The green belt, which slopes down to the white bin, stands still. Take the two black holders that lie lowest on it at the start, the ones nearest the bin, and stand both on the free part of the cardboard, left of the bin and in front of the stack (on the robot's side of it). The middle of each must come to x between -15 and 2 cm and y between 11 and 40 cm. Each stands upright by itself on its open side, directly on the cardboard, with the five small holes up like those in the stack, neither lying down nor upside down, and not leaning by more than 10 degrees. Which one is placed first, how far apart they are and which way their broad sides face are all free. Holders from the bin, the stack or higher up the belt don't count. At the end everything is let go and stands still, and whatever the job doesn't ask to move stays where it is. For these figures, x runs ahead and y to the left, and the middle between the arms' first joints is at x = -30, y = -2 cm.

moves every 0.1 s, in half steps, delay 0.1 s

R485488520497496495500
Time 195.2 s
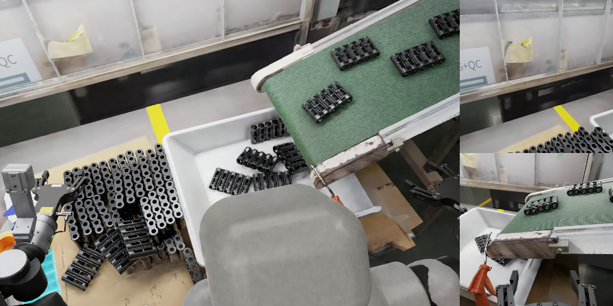C555 R606692370442527577580499560071e610693251 L409693372498530595600502502071e450716253

R469478537491494490500
R447460562488488484500
R434454578487484482500e607456589
R422454588485480479500e612442618
R420468588482480477500
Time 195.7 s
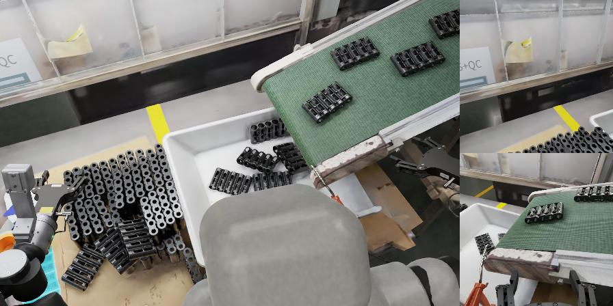C555 R596684384441540570576498565071e625687265 L409693372498530595600502502071e450716253

R419476594484480477500
R421486598484480477500
R423502599482480477500
R423512597482480475500
R427520597480482474500
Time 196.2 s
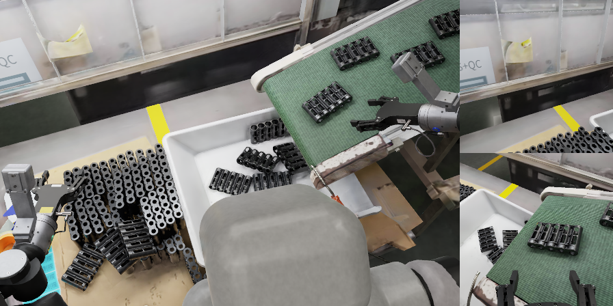C555 R576682408440561551563498577071e641663302 L409693372498530595600502502071e450716253

R431524598480484472500
R440528595483484471500
R439534587482484473500
R452530567485488479500
R461522550490492484500
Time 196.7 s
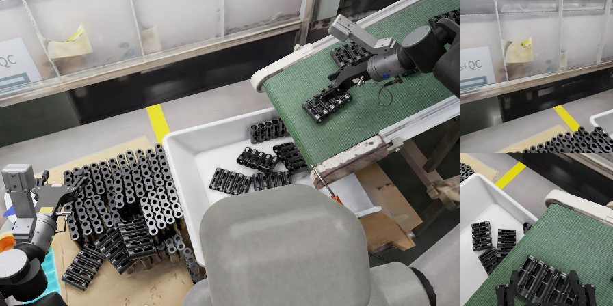C555 R559686431447579532551499586071e627625335 L409693372498530595600502502071e450716253

R482514525495496493500e467512539
R491508507
R502506500
hold
hold
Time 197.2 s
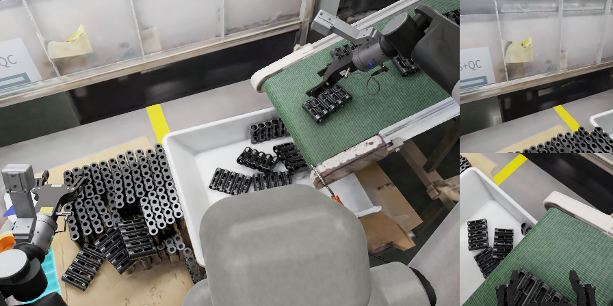C555 R555688436450582528549500587071e619624343 L409693372498530595600502502071e450716253

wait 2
R508514499500494502500
R517528497499488506500
R521532497499490504500
R518528499499492504500e510530504
R512514490496496497500e510524500
R513506482493500491500
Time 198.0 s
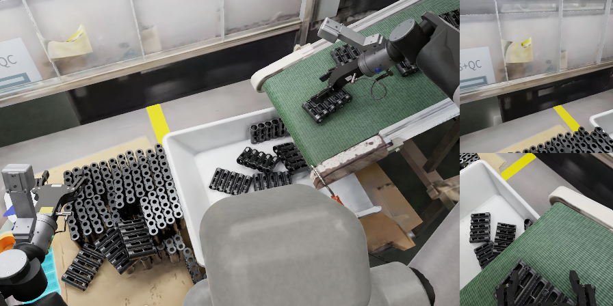C555 R559693435446581524541501591071e620628344 L409693372498530595600502502071e450716253

R513494468493488493500
R523490459493478495500
R529494458492478497500
R528496456492480497500e514508490
R522496455494480497500e514510490
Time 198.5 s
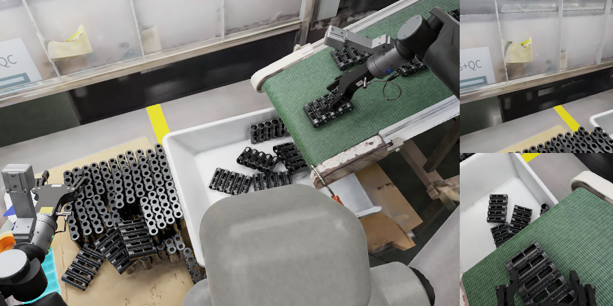C555 R564692425448585510528506596071e622627342 L409693372498530595600502502071e450716253

R512494453494478499500
R497484471501476496500
R489474490507474495500
R488482498519472497500
R494496501529474497500
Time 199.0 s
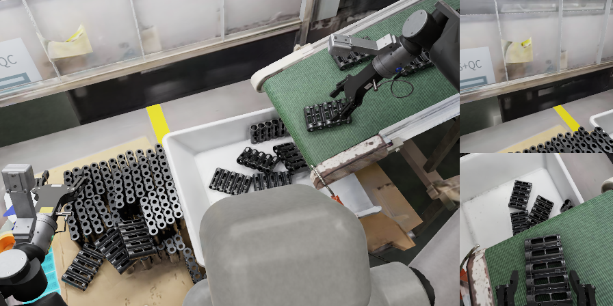C555 R565689418450587500507504600071e623627341 L409693372498530595600502502071e450716253

R496502497523480498500
R496500497516486501500
R498500500508494501500
hold
hold
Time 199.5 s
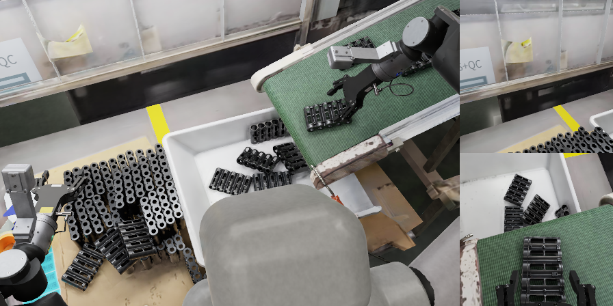C555 R565690418451587507494489599071e626628338 L409693372498530595600502502071e450716252

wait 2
R502504500 L516496501503506507500
R506508499502502498500 L530492501506512515500
R508514499 L551490498508520524500
R506514499 L561488498510524528500
R508516501 L565490499509528530495
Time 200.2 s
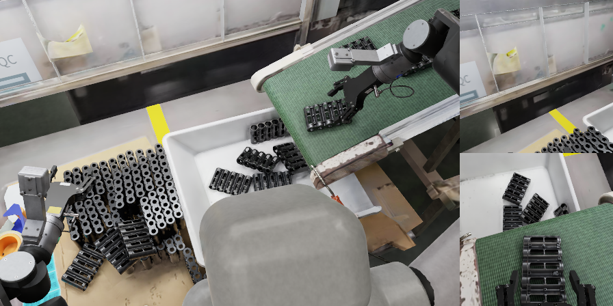C555 R565691418451587508495488599071e626629338 L416690373504525597599515492071e450715249

R508520501 L565490499511528532495
R510524504 L563490498511528532495
R512528504 L565490499511528532500
R512526502 L561490498511528532500
R510520500 L561490498511528532500
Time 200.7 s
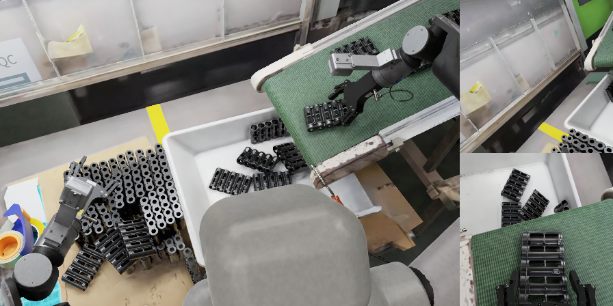C555 R567695419451587508495488599071e627630338 L433686373522518596585544472065e446712242

R506512501498502500479 L559490500511528532500
R504508501498502500479 L559490500511528532500
R502504500500500500486 L559488500511528532494
R502504500500500500486 L559488500513528533494
R493482491500500500486 L557486501513528533494
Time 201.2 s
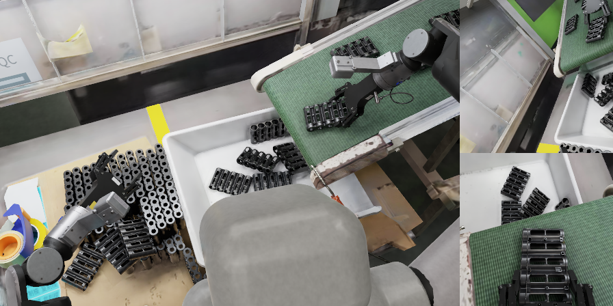C555 R568697419451587508495488599065e627630338 L448683372541517590560570460062e438709242

R485460483 L557488501511528532500
R453448466495504507490 L559486502513528533500
R427448453491510515490 L559484500513528533500
R410466443487512518490 L561484500513528533500
R403478437484514522490 L561484500513528535500
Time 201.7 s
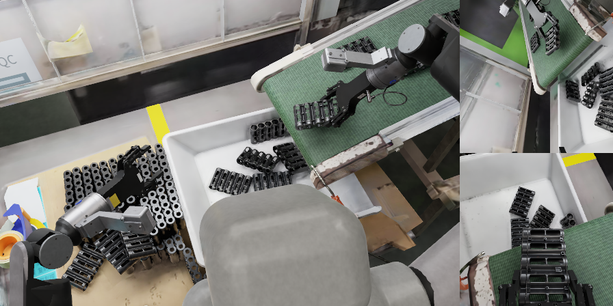C555 R557688411446584506502494600065e629630335 L463680372557521580526587458058e428705249

R402488433482514523490 L563484500513530533494
R402490433482514523490 L563482500515530533494
R402492433482514523490 L560482502513526533495
R402494431482514523490 L559482502511524530500
R402494431482514521490 L549484500511520522500
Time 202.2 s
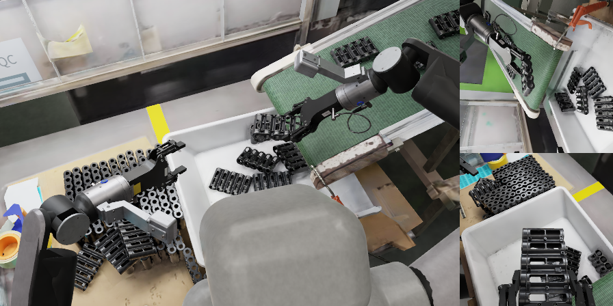C555 R531684396429571503517512598065e631633333 L479676372567532567490593465053e419700261

R402494431482514521490 L536486500509516518500e474474536
R408494434482512521490e496522510 L518494501505508509500e475474516
R413496435483510519490e493520515 L504498503
R434498448487508516490
R450500461490506511490
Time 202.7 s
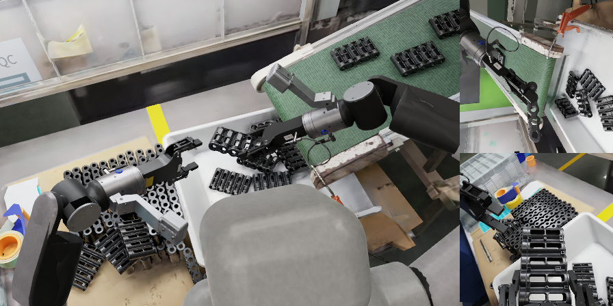C555 R508681381417556504525530592065e631637335 L485674372570535562479593471052e414696268

R475500482495502505490
R491500490
hold
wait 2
L514506511
L527514523
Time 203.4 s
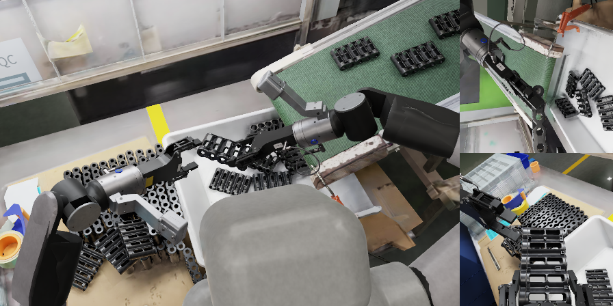C555 R504681377416554504526534590065e630637336 L485675373570535562478593471052e414696269

L536516526498500498485
L536516528498500498485
L533512524500500500483
L527508521500500500491
L514502511500500498474
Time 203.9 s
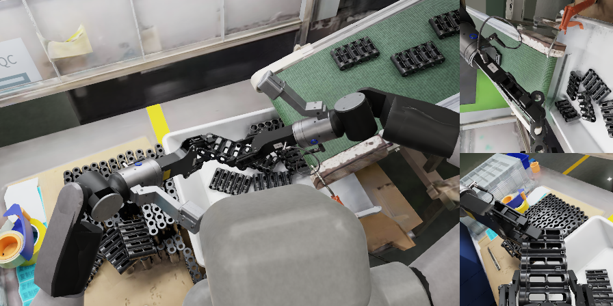C555 R504681377416554504526534590065e630637336 L492679379569536563478593471034e418699275

L506500503500500498477
L502498500500500500485
R500504498 L502498500502500500487
R500504498 L502496500502500498487
L502496500500500498487
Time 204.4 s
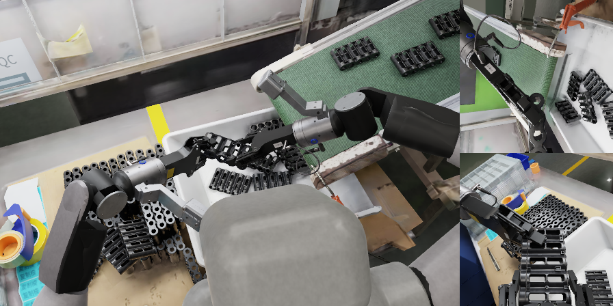C555 R503681377415553504526534591065e630637336 L493680380569536563478593471023e419699276

R500502498498500500514 L502496500
R500502498498500500506 L502496500
L502496500
hold
hold
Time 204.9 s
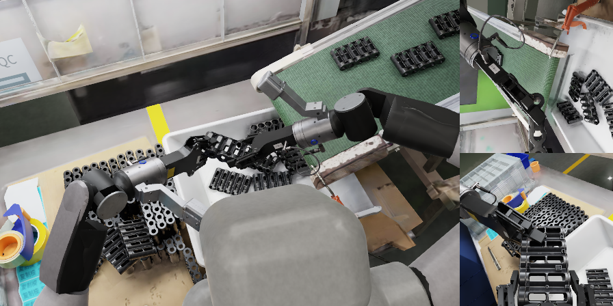C555 R504682377416554503526535590070e630637336 L493679380569535563479593471023e418699276

hold
R524484500 L482506489490496500490
R551470500 L465512478482492499490
R570466544506514499500 L441520466472484499490e456462458
R577472584511526496500 L428526456462480500490e444446448
R578480606513532496500 L423530449459480501490
R572486613513532496500 L426530447459480501490
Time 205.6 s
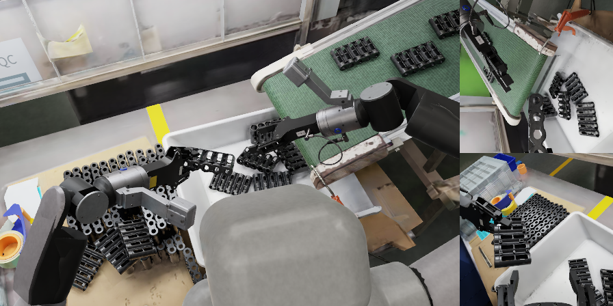C555 R517677386418555513535531588070e635639329 L482682372564548560486584447023e411692268

R572490617511534494500 L428532443458478499490e451424439
R570490617511534494500 L433530440458478499490e452410435
R570490613513534496500 L432536436457480503490
R570490613513534494500 L438536435457480501490
R570494613511534494500 L444534432458478499490e485434443
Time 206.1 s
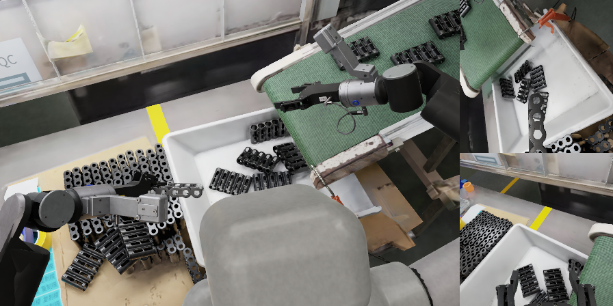C555 R535675415429556543561519577070e636640327 L465689357555568548500558418023e402676254

R568494613511534494500 L447536426458480499490e491442444
R569496611511534494500 L450542423457480501490
R569496611511534494500 L457540420456478499490
R571496611509534493500 L465542417458478497490e501438443
R571496611509534493500 L464552411456480499490
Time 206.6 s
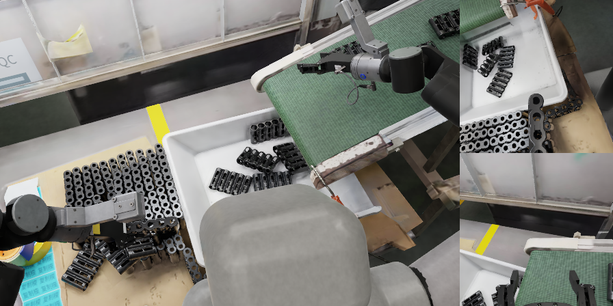C555 R553673443449554567583508556070e632637333 L454697338549582530518524405023e401667242

R571496611511532494500 L471580420460484497490
R569500609509532493500 L477604431466486498490
R575510600507526495500 L488590462480492497490e505478481
R574516589507518497500 L499568484492498497490e497472495
R570522564502512498500 L500538490
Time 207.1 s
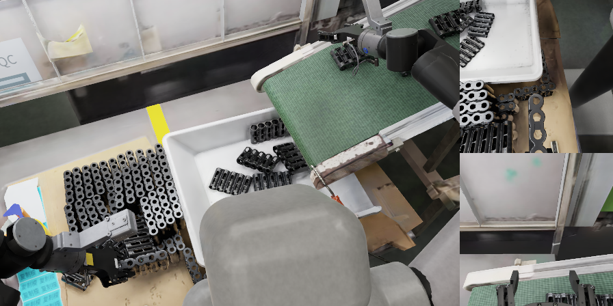C555 R570672470470549582594501534070e624635342 L448715325548586516529502404023e403658233

R556522544 L501516492
R531512521
R513506508
hold
hold
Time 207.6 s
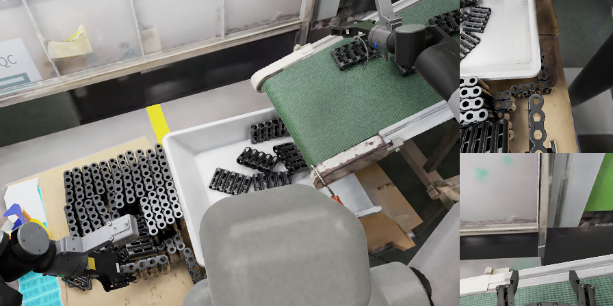C555 R579675477474549583595500530070e621636346 L448719324548586515529500404023e402656234

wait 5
R506516501 L513522504
R510532504 L525544510
R512538502 L526568502
R510532502 L520580499
R508518489494500497500 L511584494
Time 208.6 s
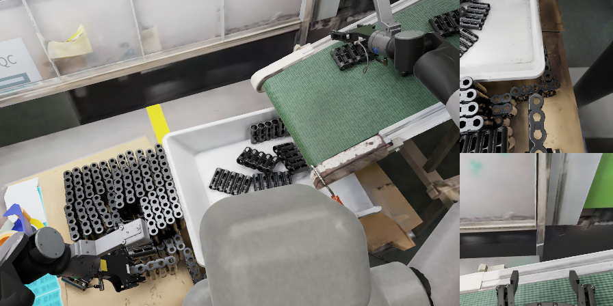C555 R581680478474548583595500530070e621637346 L452729326548586516529502404023e400653239

R508510479489500494500 L503584492
R507498471483490493500 L499568492
R507494469477480492500 L499552492
R516492474479496492500 L501534494
R516490478483512493500 L501526494
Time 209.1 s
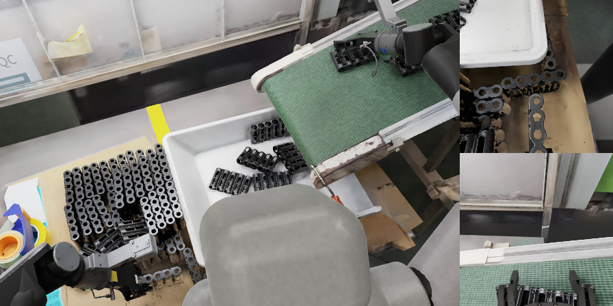C555 R583683472471562573593500537070e621635345 L453745326548586515529501404023e397648249

R505494472485510495500 L500514498
R503494472487504496500 L500506498
R504492464490486496500
R503494456492468499500
R510498451496462501500
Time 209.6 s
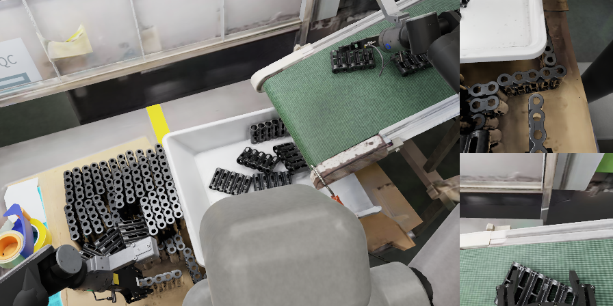C555 R584682464473571564592499540070e622632344 L453748325548586514529500404023e396647251

R509500449500462502500
R505502446496460499500e519508483
R501504445491458494500e505504497
R498500453489460494500
R495498455489460494500
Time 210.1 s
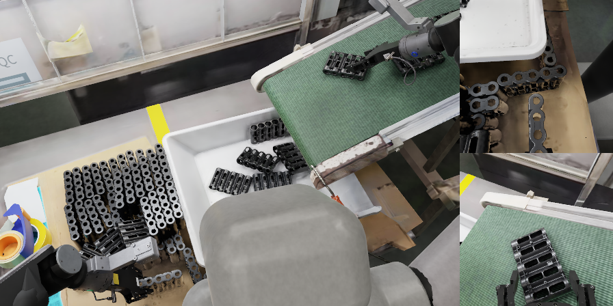C555 R584683450453576546570501571070e626632340 L453748325548586514529500404023e396647251

R492484474498462489500
R493472493506466487500
R492480501517470485500
R495496503523472484500
R496504497518480487500
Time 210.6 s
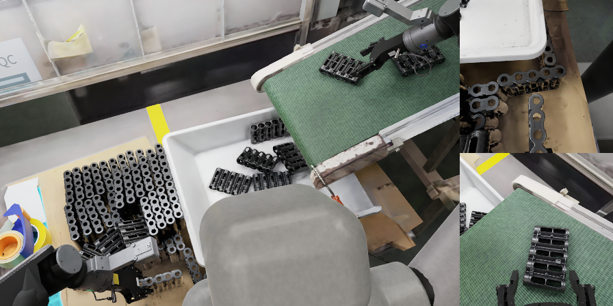C555 R583680445450580533544490589070e621629343 L453748325548586514529500404023e396647251

R498502498513486492500
R498498498507492497500
hold
Re504510499
Re504510499
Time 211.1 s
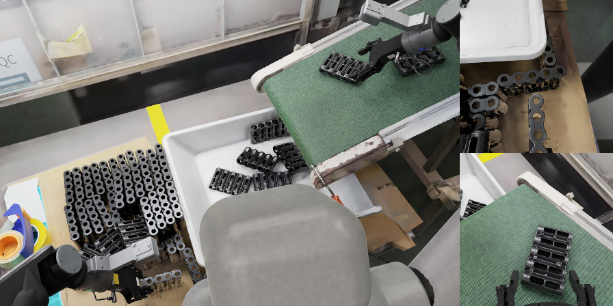C555 R583681445451580535535481592070e623629342 L453748325548586514529500404023e396647251

hold
hold
hold
hold
hold
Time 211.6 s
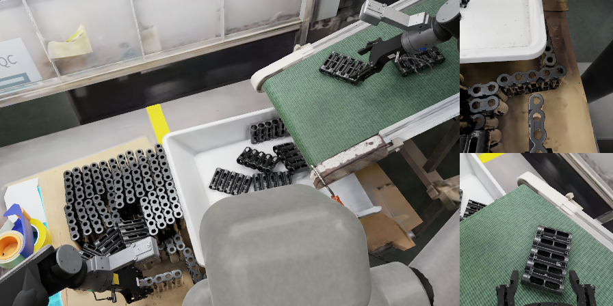C555 R583680445451580535535481592070e623630342 L453748325548586514529500404023e396647251

hold
hold
L500504500
L500510500
L498510500
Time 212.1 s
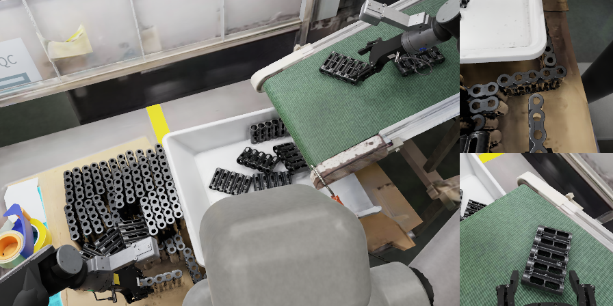C555 R583680445451580535535481592070e623630342 L453748326549586515529500404023e396647252

L500500500
L500500500
hold
hold
hold
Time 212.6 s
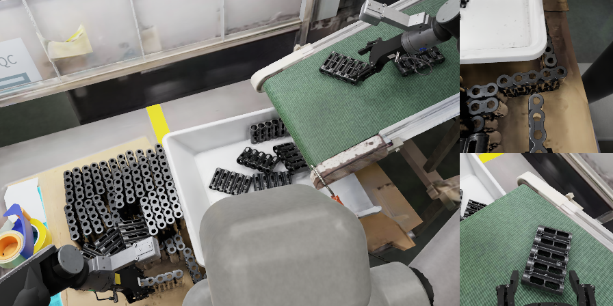C555 R583680445451580535535481592070e624630342 L454748326549586514528500404023e396646253

hold
R498502502502506500500 L498500500500500500516
R495502505502510500500 L498500500500500500516
R490502509506518501500 L498500500500500500513
R486504512508524503500
R483506507508524503500 L498474502
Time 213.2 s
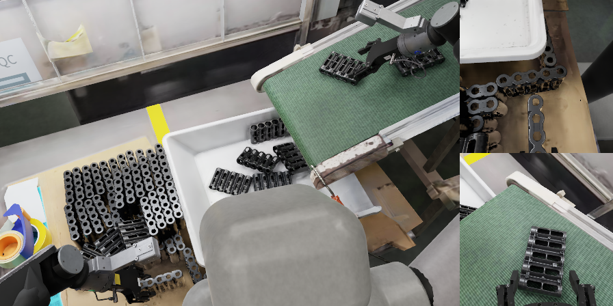C555 R582682447455579543545479587070e625631340 L453748326549586514528500404037e396647252

R485506508506522503500 L496448499
R485504504504516503500 L497416508
R491504503504510501500 L497400508
R496506501 L494382513508500499500
R500510502 L494372513508500499500
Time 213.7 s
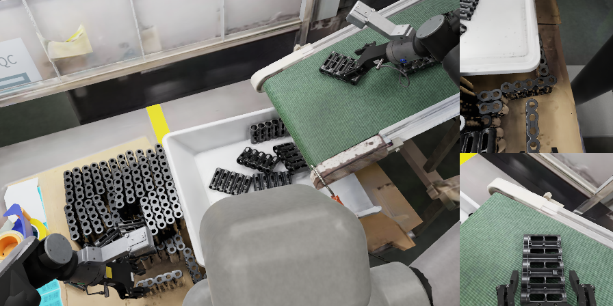C555 R579683449461576553558476578070e628633337 L452732324549586512528498404037e399652241

R504514503e502516502 L498372534518504501500
R506516503e502518502 L508378552528510503500
R508522501 L515402569536516504500
R508524503 L521424581542520505500
R508520503 L525442579544522503500
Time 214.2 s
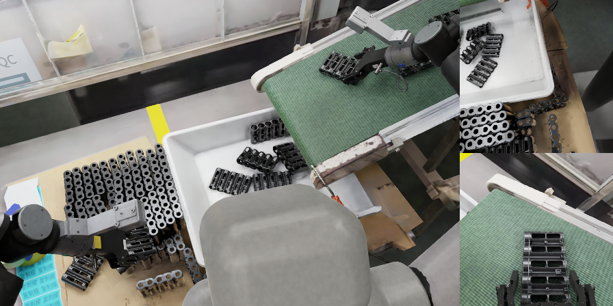C555 R580687449461576553558476578070e629636337 L454704335550583526520518404037e400655239

R506518503 L530450574544522503500
R506510501500500500480 L534456566542520505500
R504506501500500500480 L537456561542520505500
R502502500500500500485 L542458554542522503500
R502502500500500500485 L544460550540522505500
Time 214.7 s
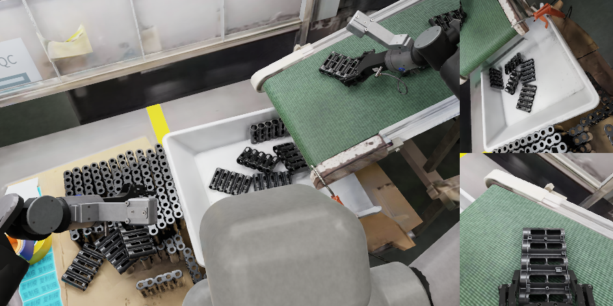C555 R581689449461576553558476578065e629637337 L462691354554569548502556417037e397649246

R491478494500500500485 L545464546540522505506
R480456487 L548466542540522505506
R447448463497496508490 L551468537540520503507
R425452441494492513490 L553468535540522503500
R413474425489490514490 L552472531538522504505
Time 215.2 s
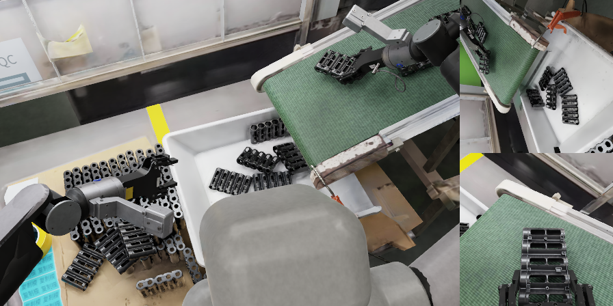C555 R574683443459576550558480579065e630636336 L474680366562550561487583446044e396643254

R410488418489488516490 L550474529536520504500
R411496416489488518490 L541482519526516502500
R411498416487488518490 L532490513518512501500
R411500414487488518490 L517496507510506502500
R411502414487488518490 L506500499
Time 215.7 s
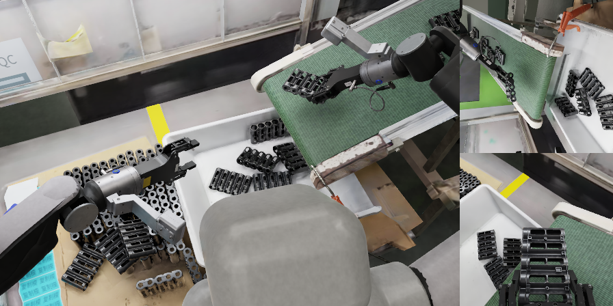C555 R551681423442573537552498586065e633637332 L484674372570535563479593471048e395637263

R413502415487486518490
R413502415487486516490
R411502414487488516490
R411502414487488518490
R411502414487486518490
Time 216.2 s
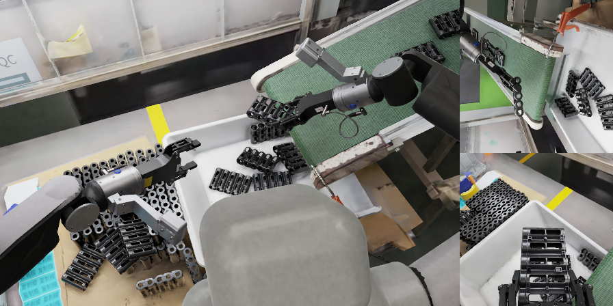C555 R529681401428566521541516590065e634639331 L484674372570535563478593472048e395637264

R411502414487488516490
R414502417489488516490
R418504419489488514490
R437504437490490511490
R453502452492492509490
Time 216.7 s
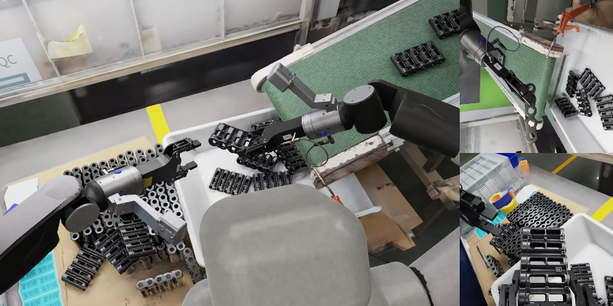C555 R508681382417556507529531590065e631640335 L484674372570535562478593472048e395637264

R477500478497496506490
R491502490
hold
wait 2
L512508512
R500502500 L525516522
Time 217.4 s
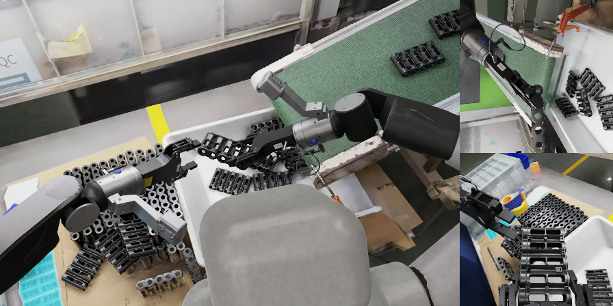C555 R504682377416553504526534590065e630640337 L485674372570535563479594472048e395637265

L534524528498500500490
L536524528498500500490
L532522526498500502485
Re498486500 L527518521498500502490
Re498486500 L514510511500500500473e502508523
